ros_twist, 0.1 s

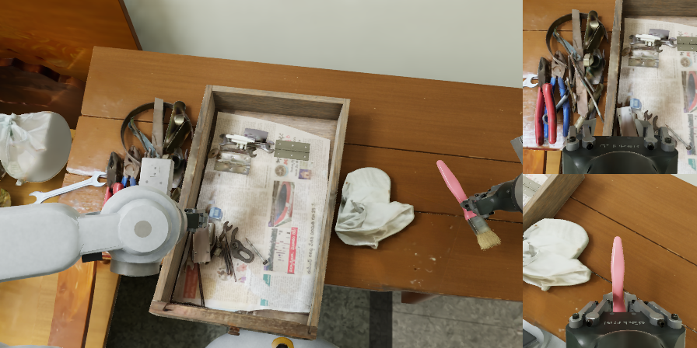R 400 -288 121, 23 13 -97, 50 -87 0, 18. L 312 234 124, 32 3 -95, 4 -100 -2, 62. Camera 89 61 951, 36 4 -93, 12 -99 0

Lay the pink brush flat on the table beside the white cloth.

right_twist: {linear: {x: 0.022, y: -0.081, z: -0.089}, angular: {x: 0.08, y: 0.04, z: 0.16}}
right_gripper: {position: 0.000}
left_twist: {linear: {x: -0.074, y: -0.059, z: -0.011}, angular: {x: 0.10, y: 0.18, z: 0.20}}
left_gripper: {position: 0.054}
